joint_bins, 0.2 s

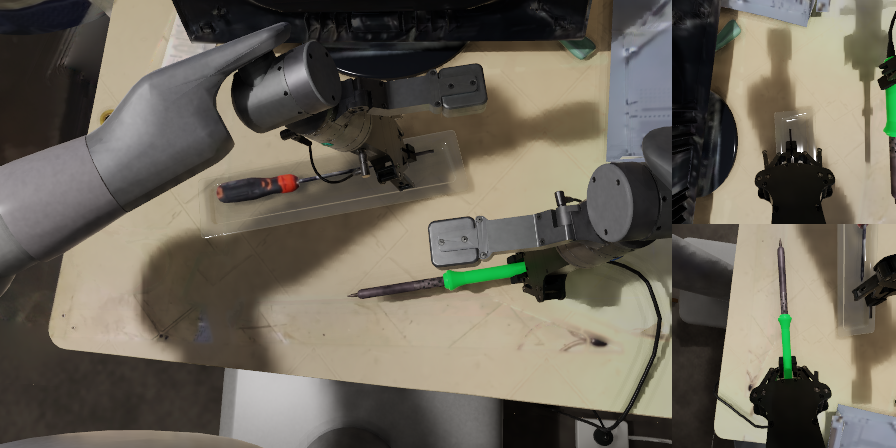R joints 22 71 -56 -107 2 13 58, 268 -243 54, -7 34 -94, 98 18 -1, 14. L joints -51 4 78 -67 -18 56 -35, 405 -111 39, 6 -33 -94, -98 -19 0, 3. Camera 147 -195 844, 21 20 -96, 4 -98 -19

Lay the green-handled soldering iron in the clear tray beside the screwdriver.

128 128 128 128 128 128 128 0 130 126 129 134 129 122 129 1
